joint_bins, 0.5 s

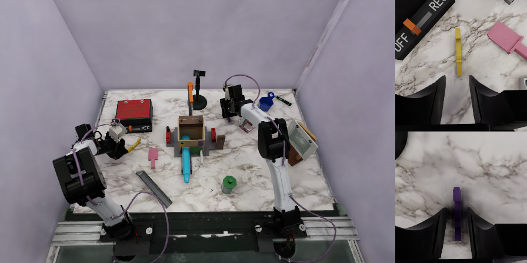R joints 15 142 115 -21 -1 -1, 591 -145 18, 64 18 -75, 27 -96 0, 33. L joints 26 98 54 -21 48 58, 356 368 55, 57 -54 -62, -69 -73 0, 38. Camera -158 45 954, 56 -2 -83, -2 -100 2

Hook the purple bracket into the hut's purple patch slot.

128 128 127 130 130 129 0 123 135 121 154 124 115 110
